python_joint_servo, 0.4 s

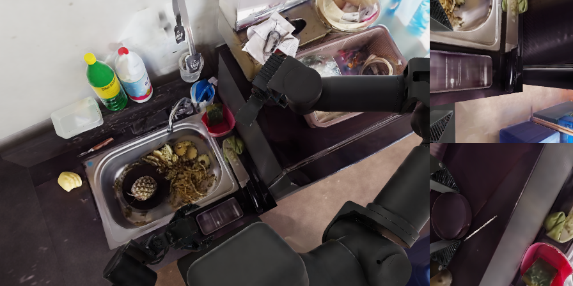R joints 58 -116 -53 -122 9 32 82, 445 -346 303, 15 -31 -94, 91 42 0, 67. L joints -1 54 -48 -132 5 33 -36, 204 8 92, 0 -71 -71, -100 1 0, 102. Camera 158 2 1134, 26 -13 -96, -45 -89 0
right.servo_j([1.013, -2.023, -0.921, -2.124, 0.165, 0.551, 1.429])
right.gripper.move(0.067)
left.servo_j([-0.026, 0.940, -0.840, -2.308, 0.083, 0.580, -0.625])
left.gripper.move(0.102)

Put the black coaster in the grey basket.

right.servo_j([0.941, -2.039, -0.981, -2.202, 0.109, 0.617, 1.534])
right.gripper.move(0.054)
left.gripper.move(0.103)
